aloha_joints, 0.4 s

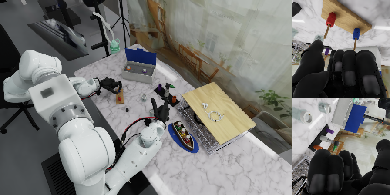R joints -109 -80 84 -114 -16 5 19, 408 -53 228, 25 95 21, -90 15 41, 57, tips -15 -110 196, 7 -171 202, 11 -119 114, 15 -111 103, 21 -115 96. L joints 137 -56 -93 -121 49 10 3, 318 249 102, 30 -57 -76, 89 46 0, 29, tips -29 137 201, -21 164 200, -11 118 119, -7 114 105, 2 117 92. Camera 42 -428 964, 37 47 -80, 79 -61 0
[2.384, -0.985, -1.624, -2.109, 0.852, 0.171, 0.060, 0.31, -0.029, 0.137, 0.201, -0.021, 0.164, 0.200, -0.011, 0.118, 0.119, -0.007, 0.114, 0.105, 0.002, 0.117, 0.092, -1.899, -1.398, 1.463, -1.996, -0.285, 0.096, 0.338, 0.62, -0.015, -0.110, 0.196, 0.007, -0.171, 0.202, 0.011, -0.119, 0.114, 0.015, -0.111, 0.103, 0.021, -0.115, 0.096]

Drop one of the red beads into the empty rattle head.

[2.395, -1.003, -1.591, -2.123, 0.881, 0.194, 0.072, 0.35, -0.028, 0.137, 0.200, -0.021, 0.164, 0.200, -0.011, 0.118, 0.119, -0.007, 0.114, 0.105, 0.002, 0.117, 0.092, -1.899, -1.398, 1.463, -1.996, -0.285, 0.096, 0.338, 0.65, -0.015, -0.110, 0.196, 0.008, -0.171, 0.202, 0.011, -0.119, 0.114, 0.015, -0.111, 0.103, 0.021, -0.115, 0.096]
